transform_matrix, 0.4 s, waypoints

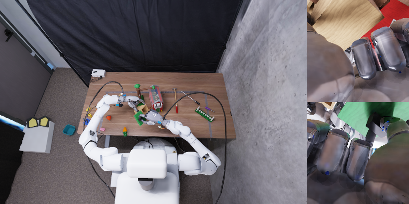R 347 90 283, 17 74 -65, -67 -39 -63, 11, tips -52 -152 230, -51 -171 231, -28 -145 135, -6 -146 132, 13 -153 122. L 459 99 226, -57 -44 -69, 80 -50 -34, 69, tips -78 128 219, -82 213 219, -37 152 123, -16 154 121, 3 162 113. Camera -103 -32 1455, 46 2 -89, 1 -100 -2
right matrix: 0.722 -0.671 0.170 0.347 -0.541 -0.393 0.744 0.090 -0.432 -0.629 -0.646 0.283; gripper: 0.011; thumb: -0.052 -0.152 0.230; index: -0.051 -0.171 0.231; middle: -0.028 -0.145 0.135; ring: -0.006 -0.146 0.132; little: 0.013 -0.153 0.122
left matrix: 0.195 0.797 -0.572 0.459 0.742 -0.501 -0.445 0.099 -0.641 -0.338 -0.689 0.226; gripper: 0.069; thumb: -0.078 0.128 0.219; index: -0.082 0.213 0.219; middle: -0.037 0.152 0.123; ring: -0.016 0.154 0.121; little: 0.003 0.162 0.113

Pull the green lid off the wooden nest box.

right matrix: 0.577 -0.816 0.032 0.325 -0.624 -0.415 0.663 0.067 -0.527 -0.402 -0.748 0.287; gripper: 0.000
left matrix: 0.194 0.797 -0.572 0.460 0.743 -0.500 -0.445 0.099 -0.641 -0.339 -0.689 0.227; gripper: 0.026; index: -0.081 0.212 0.219
